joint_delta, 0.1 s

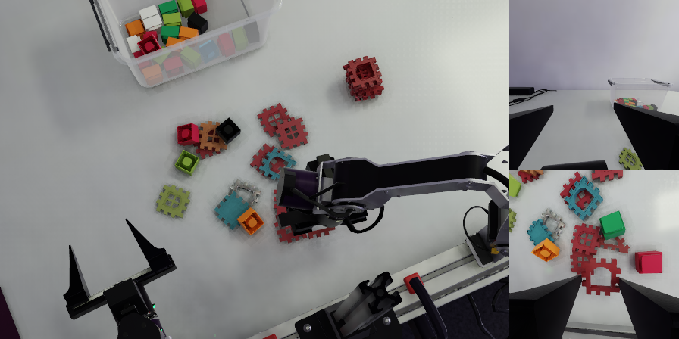R joints 59 98 55 -39 -1 69, 152 -25 55, 4 12 -99, -16 -98 -13, 52. L joints 4 1 1 -4 1 1, 239 304 196, 100 5 -7, 5 -100 -2, 88. Camera -57 186 1381, 24 -11 -96, -41 -91 0

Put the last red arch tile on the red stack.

R494495498501498498482
